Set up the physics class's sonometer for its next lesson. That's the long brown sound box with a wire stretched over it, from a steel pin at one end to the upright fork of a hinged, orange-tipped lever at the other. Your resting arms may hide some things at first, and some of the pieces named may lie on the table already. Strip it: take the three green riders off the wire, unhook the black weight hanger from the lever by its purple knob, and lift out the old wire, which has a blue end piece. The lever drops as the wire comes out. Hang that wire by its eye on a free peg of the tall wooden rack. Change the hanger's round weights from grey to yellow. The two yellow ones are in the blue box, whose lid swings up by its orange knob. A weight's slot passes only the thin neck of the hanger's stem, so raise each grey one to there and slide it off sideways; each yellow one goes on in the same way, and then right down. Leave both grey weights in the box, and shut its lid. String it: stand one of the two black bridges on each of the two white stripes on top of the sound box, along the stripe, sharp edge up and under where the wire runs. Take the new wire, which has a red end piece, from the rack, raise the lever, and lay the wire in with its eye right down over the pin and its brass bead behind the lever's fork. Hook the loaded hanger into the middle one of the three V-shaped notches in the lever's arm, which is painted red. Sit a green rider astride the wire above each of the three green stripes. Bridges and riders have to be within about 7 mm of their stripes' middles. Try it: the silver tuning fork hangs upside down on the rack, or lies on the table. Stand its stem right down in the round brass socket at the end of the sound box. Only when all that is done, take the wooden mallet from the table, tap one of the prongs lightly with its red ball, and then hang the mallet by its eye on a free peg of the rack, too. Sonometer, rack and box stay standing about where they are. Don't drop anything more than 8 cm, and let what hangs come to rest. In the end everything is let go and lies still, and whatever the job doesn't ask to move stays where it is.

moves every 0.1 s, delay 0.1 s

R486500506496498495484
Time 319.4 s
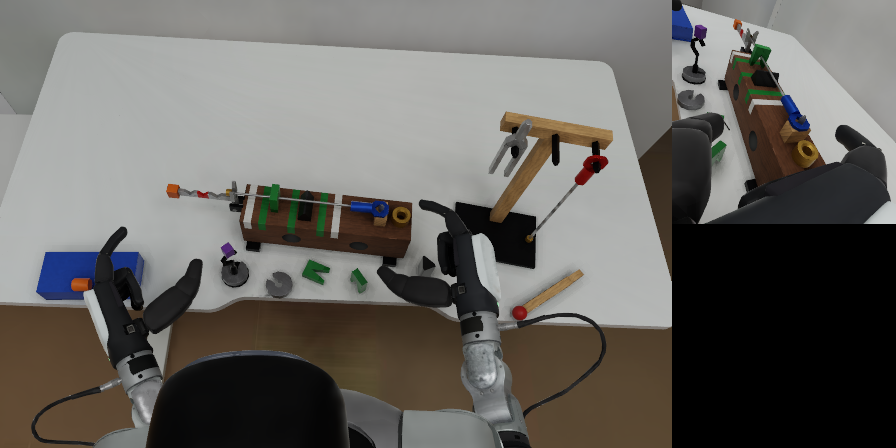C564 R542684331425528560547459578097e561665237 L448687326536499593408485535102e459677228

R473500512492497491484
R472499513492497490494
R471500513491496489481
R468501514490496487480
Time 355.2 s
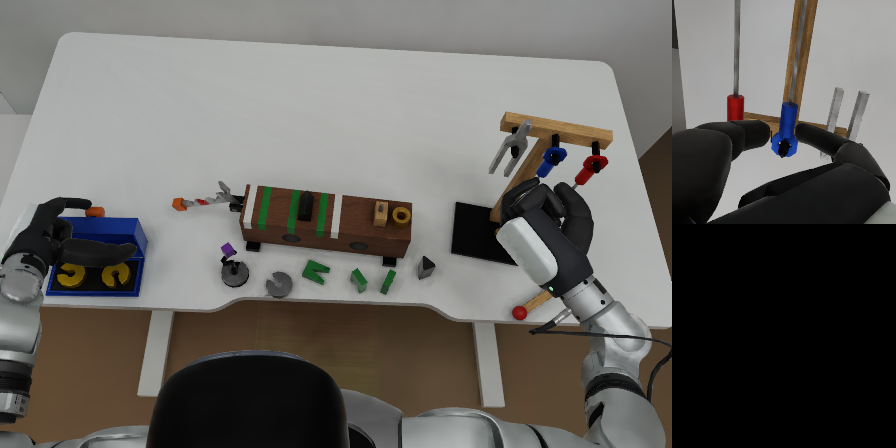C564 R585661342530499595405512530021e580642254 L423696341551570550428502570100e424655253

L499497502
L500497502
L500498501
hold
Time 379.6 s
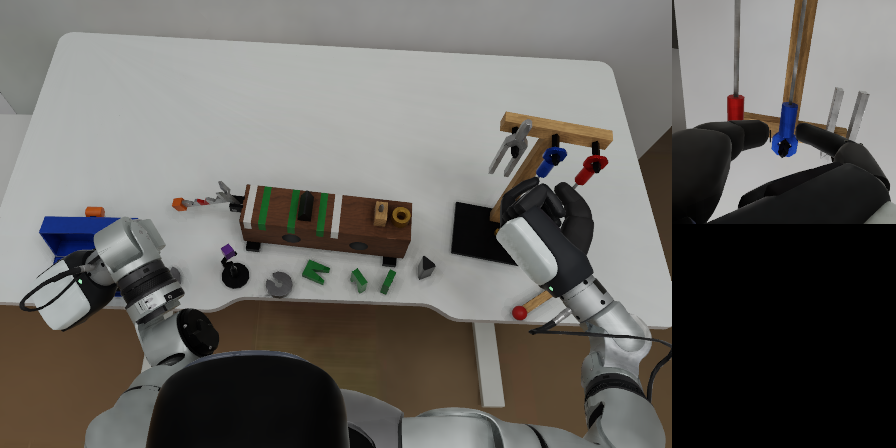C564 R585661342530499595405511530022e580642254 L412710326474588540417501445046e464665286

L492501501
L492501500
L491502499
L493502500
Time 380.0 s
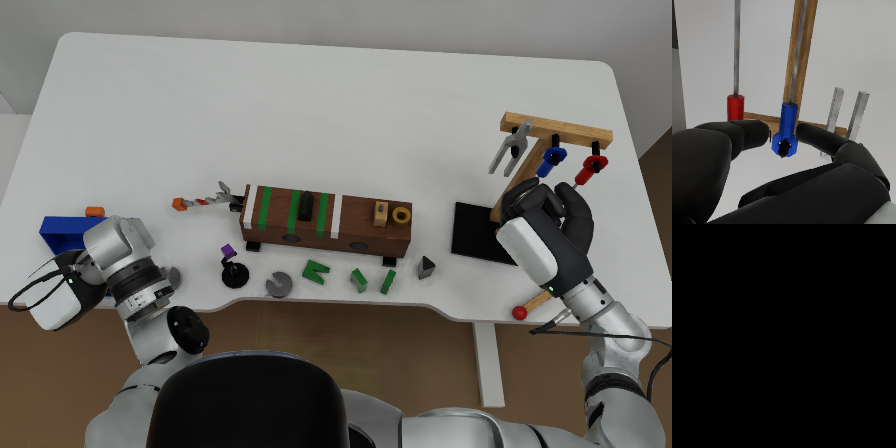C564 R585661342530499595405511530022e580642254 L409710326475588540417501444046e462665286

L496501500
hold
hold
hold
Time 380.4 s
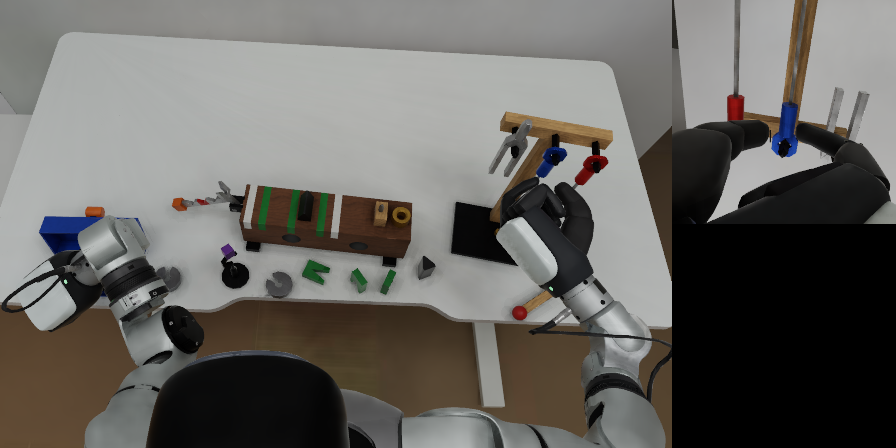C564 R585661342530499595405511530022e580642254 L408710326475588540417502444046e460664287

L498505503
L496509505500499501500
L495510505
L497510504
L495507503
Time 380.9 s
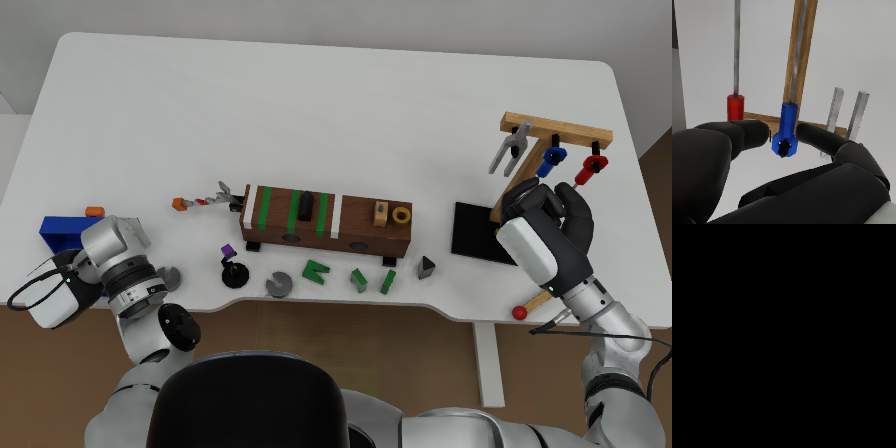C564 R585661342530499595405511530022e580642254 L407713328474588540417501444047e459664287

L496507503
L496507503
L498507501
L499508499
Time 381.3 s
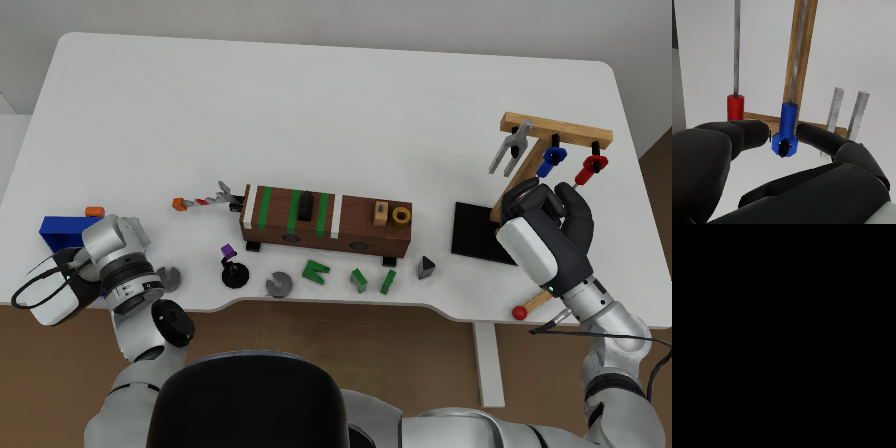C564 R585661342530499595405511530022e580642254 L405715330473587541417501444047e458662288

L501507497499500499496
L501507496
L501506495
L501504496
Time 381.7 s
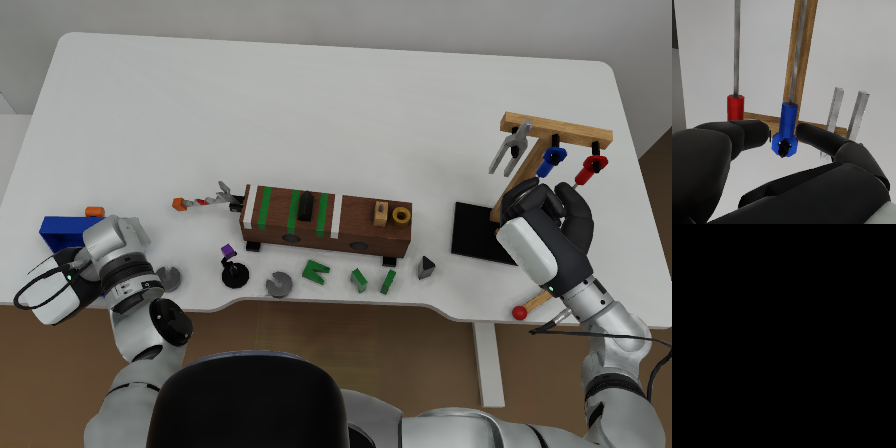C564 R585661342530499595405511530022e580642254 L406716330474587541417501444047e457662288

L500504495
L500503497499500500488
L500501498499500500488
L500501498499500500495
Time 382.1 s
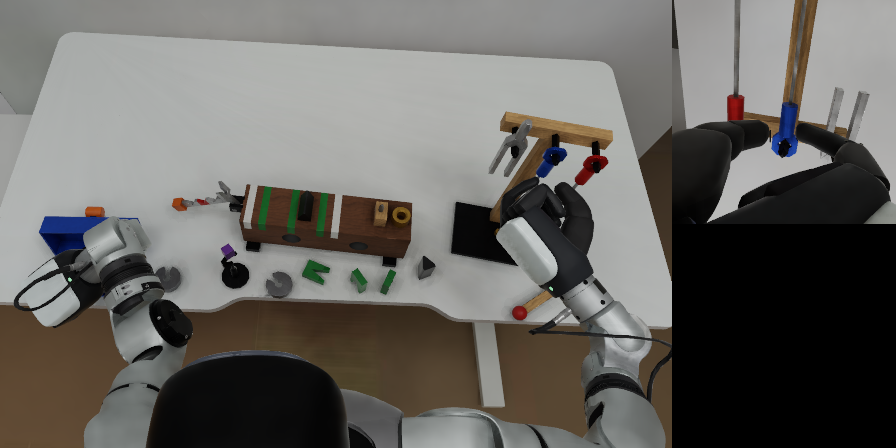C564 R585661342530499595405511530022e580642254 L406716329474588540417501444044e457662287

hold
hold
L500501499499500500506
hold
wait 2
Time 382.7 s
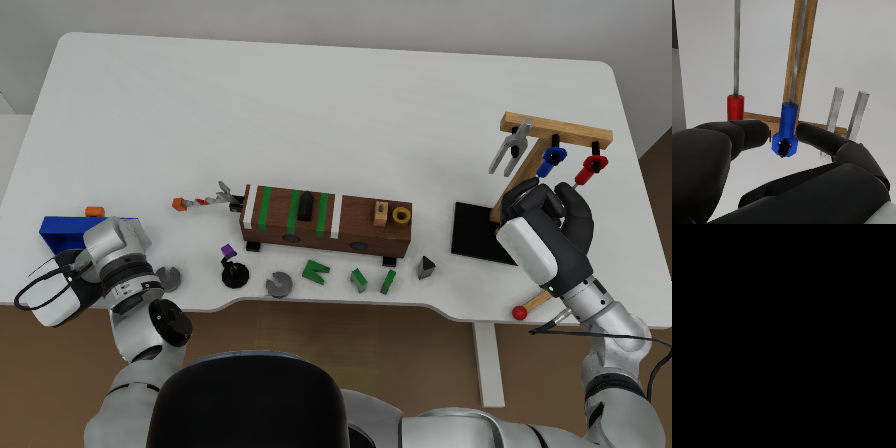C564 R585661342530499595405511530022e580642254 L406716329474588540417501444044e457662288

hold
L500490500
L500480500
L497479501501507501500
L495482504502515502500
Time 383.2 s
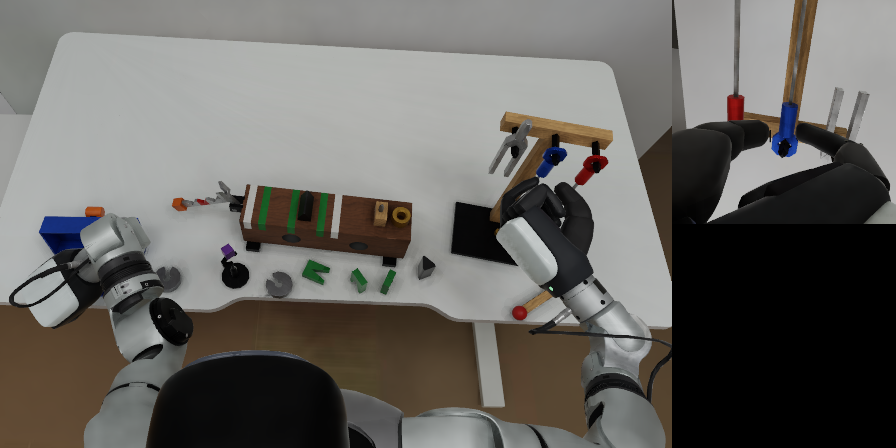C564 R585661342530499595405511530022e580642254 L407715328476589538417501445044e457663287

L494484508503521502500
L500486513504523500500
L501490514504523501500
L507492513504517499500
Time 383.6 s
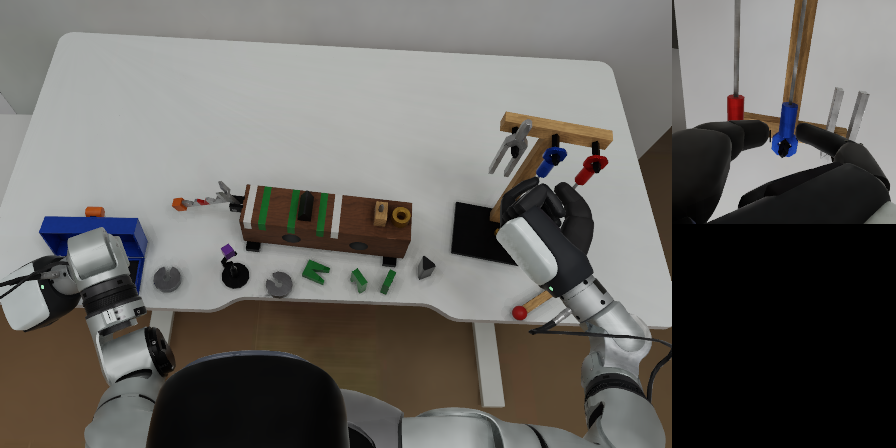C564 R585661342530499595405511530022e580642254 L403712326484589542406499466044e449667279

L504490510503516499500
L506491509503519497500e463491478
L505493507502522497500
L508494510503523497500
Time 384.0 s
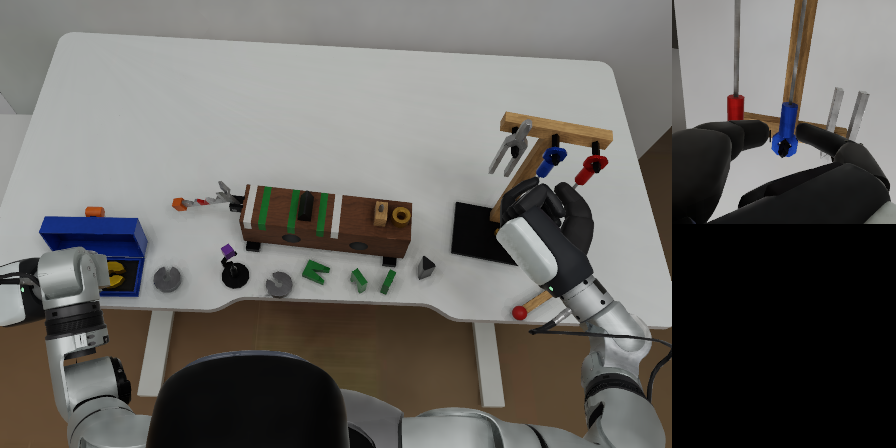C564 R585661342530499595405511530022e580642254 L401710326492590544401498486044e438666271

L504492510504522498500
L503492510504522497500
L505493510504522497500
L500489510505521498500
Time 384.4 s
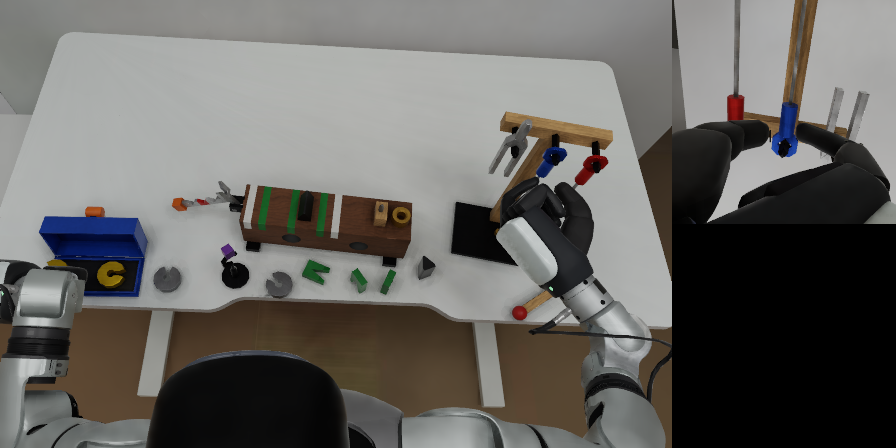C564 R585661342530499595405511530022e580642254 L401710326505590543401499513044e428659262

L501488511505522497500e482471482
L497485512506521498500
L495484512506521499500
L499487511505521498500
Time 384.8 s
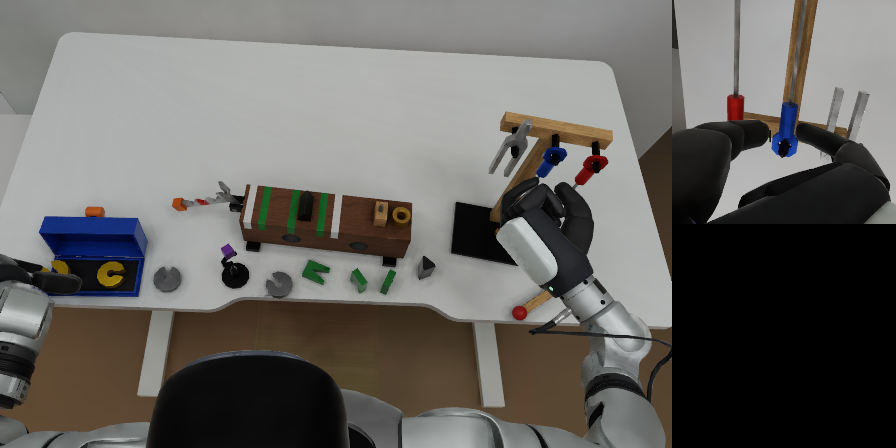C564 R585661342530499595405511530023e580642254 L402711325519590539408504538044e422650256

L497483512506522499500
L509482511506518500500
L524483508506514501500
L536484507506511500500
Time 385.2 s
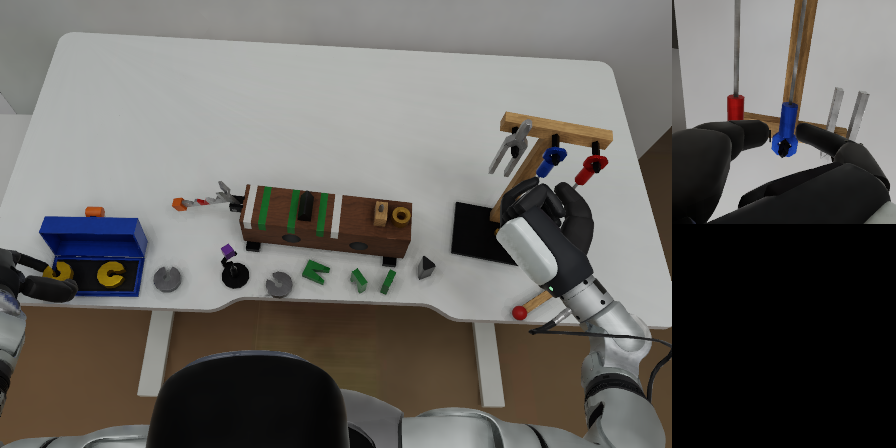C564 R585661342530499595405511530023e580642254 L405711324529590533419505558044e421646253

L524481510507506500500
L524479513508506500500
L526480511507507500500
L535482509507509500500
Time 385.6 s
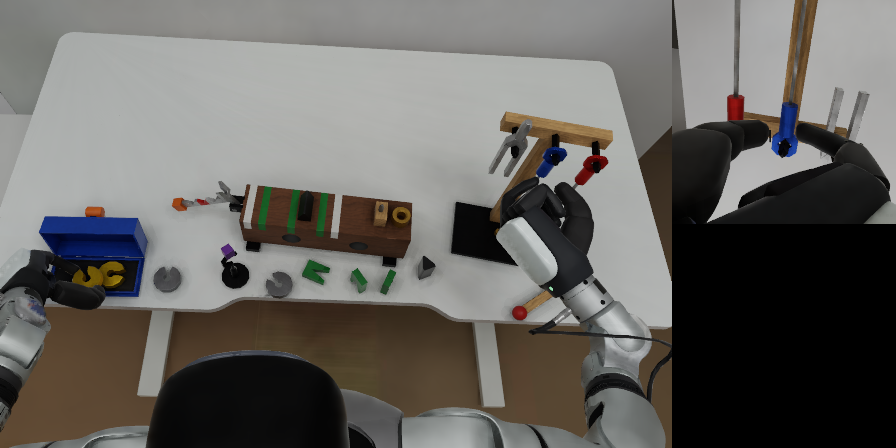C564 R585661342530499595405511530023e580642254 L417711323533590530425505567044e421645251

L524482511507506500500
L524482511507506500500
L528484509506507500500
L537485508505509500500
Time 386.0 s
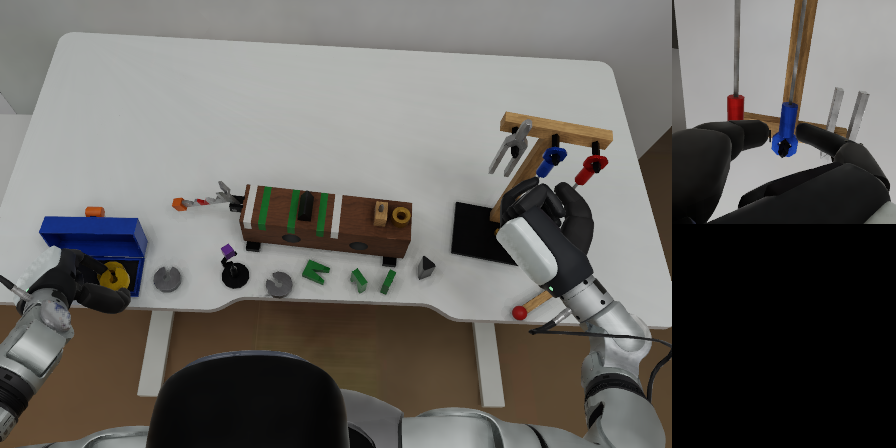C564 R585661342530499595405511530023e580642254 L428710323536589528433504574044e421645250

L527487508505506500500
L525486509506506500500
L527486509506508501500
L536486508506510500500
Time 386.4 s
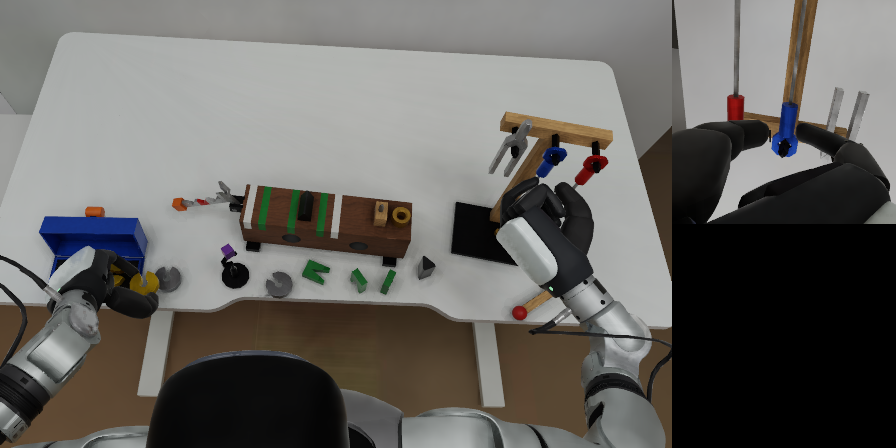C564 R585661342530499595405511530023e580642254 L439710322539589524439505579044e421647251

L525487509506507501500
L525488508505506500500
L529487508505507500500
L535487508506509500500
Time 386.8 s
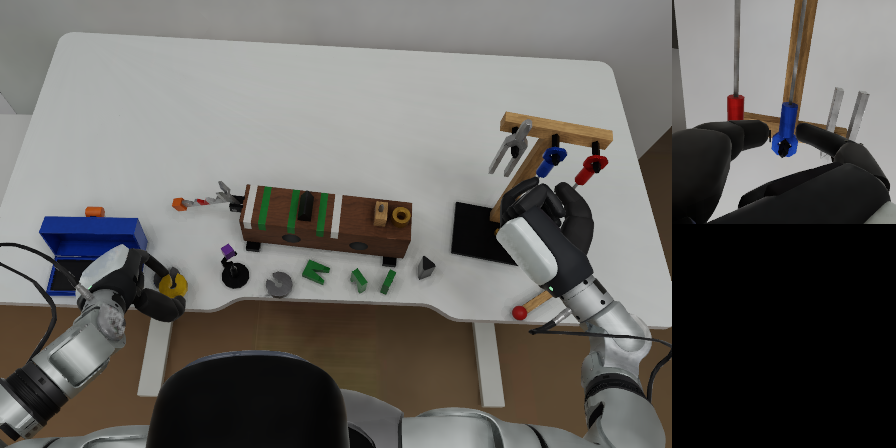C564 R585661342530499595405511530023e580642254 L452710321543588519450505586043e422650254

L525488508506507501500
L520490507505505500500
L517488509505504500500
L518488509505504500500
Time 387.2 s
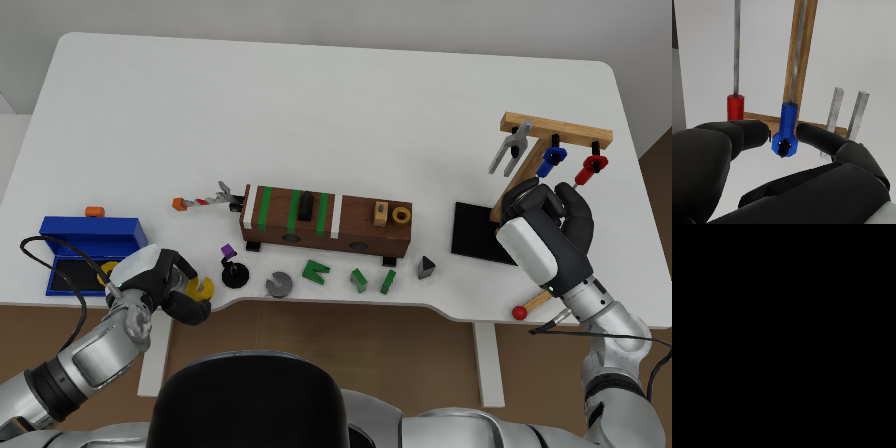C564 R585661342530499595405511530023e580642254 L462710320544589515458505591043e424653258

L514488510505503500500
L510489509505502500500
L508489510505501499500
L508488511506501499500
